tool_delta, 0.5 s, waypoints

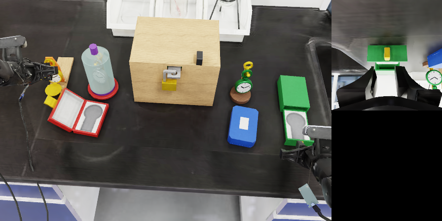R 370 754 404, 9 61 79, -99 0 12, 25. L -355 696 605, 13 74 66, -99 16 1, 68. Camera 816, 0 82 57, 100 0 0

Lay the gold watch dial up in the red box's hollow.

R500500500500500500499 L513500530506510492499
